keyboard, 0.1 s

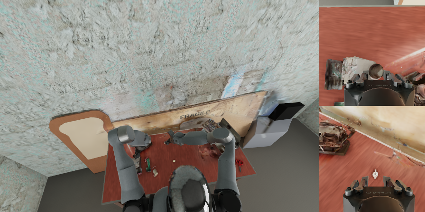R 29 1224 670, -33 86 38, 76 1 64, 36. L -263 1207 510, -37 93 -6, -15 1 99, 35. Camera 1293, -2 72 69, 100 3 0

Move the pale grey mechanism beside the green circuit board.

R> d1 w1 e1 L> f2 w1 x35
